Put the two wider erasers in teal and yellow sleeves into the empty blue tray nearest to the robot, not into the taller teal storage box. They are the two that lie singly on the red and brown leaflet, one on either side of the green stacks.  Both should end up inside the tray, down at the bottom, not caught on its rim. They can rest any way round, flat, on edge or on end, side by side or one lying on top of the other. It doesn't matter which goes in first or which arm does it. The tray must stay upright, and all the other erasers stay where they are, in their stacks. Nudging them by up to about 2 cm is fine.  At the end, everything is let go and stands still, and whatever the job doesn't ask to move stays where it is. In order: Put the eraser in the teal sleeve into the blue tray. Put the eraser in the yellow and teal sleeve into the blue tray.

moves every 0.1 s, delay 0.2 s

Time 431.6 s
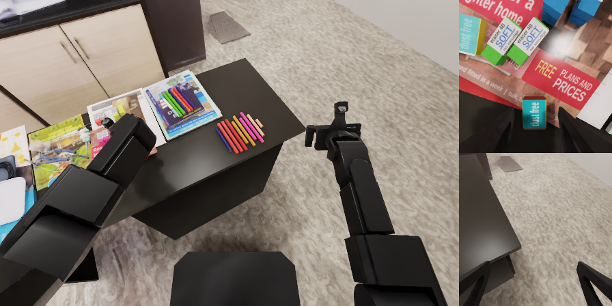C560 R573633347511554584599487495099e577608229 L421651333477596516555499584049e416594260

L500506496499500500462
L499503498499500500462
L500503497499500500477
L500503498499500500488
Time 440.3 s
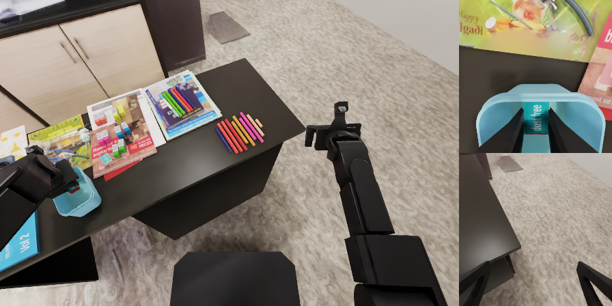C560 R573633347511554584599487495099e577608229 L378650303485597517577501564025e381575226

L506505501499500499512
L506504502500500499508
L507505501
L507505500
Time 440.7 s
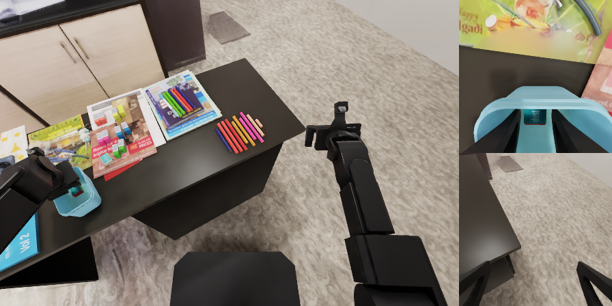C560 R573633347511554584599487495099e577608229 L378650304485597517577501564035e382576226

L505504500
L502482500
L500462500
L502446509502502500500
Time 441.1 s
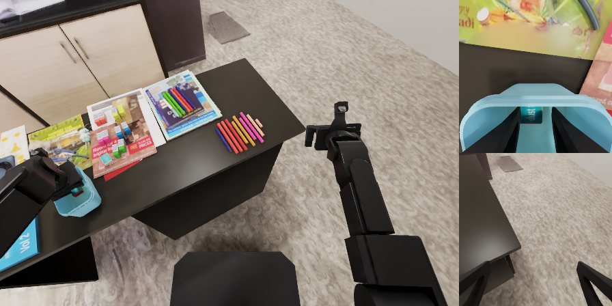C560 R573633347511554584599487495099e577608229 L381651303487598515576500565035e381575226

L500442512501501501500
L508460525501501500505
L514476537502501500505
L516491533500500499500
